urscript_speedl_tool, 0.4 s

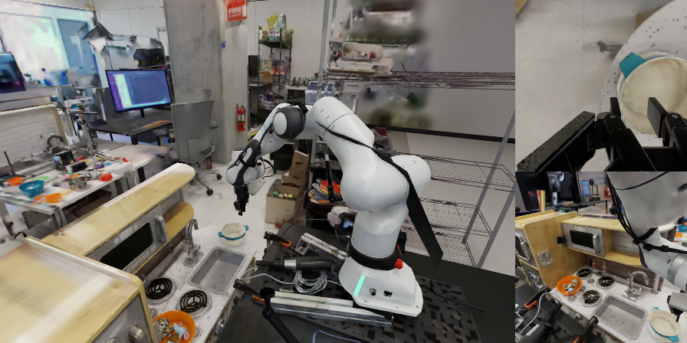R -80 751 1144, 0 100 0, -34 0 -94, 33. Camera 894, 0 42 91, 100 0 0

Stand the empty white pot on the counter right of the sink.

halt
